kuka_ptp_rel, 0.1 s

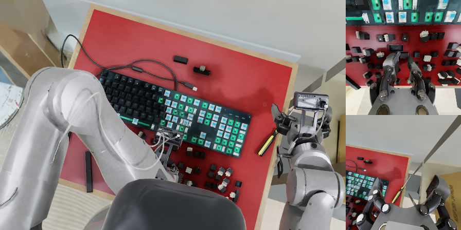R joints -88 -79 92 -126 -76 -4 64, 460 -232 153, 80 15 -58, 18 -98 -1, 121. L joints -13 -91 48 -119 -110 35 50, 247 40 14, 34 -2 -94, -4 -100 0, 18. Camera 182 7 1218, 17 5 -99, 26 -96 0

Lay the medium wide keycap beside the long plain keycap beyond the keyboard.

L: PTP_REL {A1 -1.54, A2 0.64, A3 -1.00, A4 -1.42, A5 -1.06, A6 0.51, A7 0.08}
L: GRIP(0.0)
